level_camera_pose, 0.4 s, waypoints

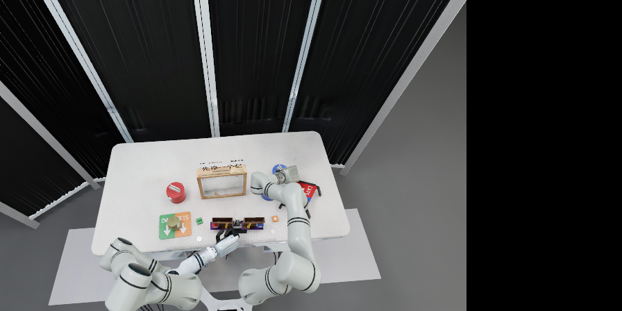R 227 1168 681, -37 57 73, 93 15 35, 15, tips -14 99 105, -32 115 132, -29 87 77, -41 86 60, -60 81 54. L -45 1156 370, -12 69 71, 99 11 6, 22, tips 16 95 109, 41 114 137, 36 84 80, 49 85 63, 64 81 53. Camera 1233, -1 83 55, 100 1 0
R557792420463557573593515535015t500500500i500500500m500500500r500500500l500500500 L489789343488569571599511506022t500500500i500500500m500500500r500500500l500500500

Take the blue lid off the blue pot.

R557798420462558572592514537000t500500501i500501500 L489789343488569571599512506026t499501499i500498499
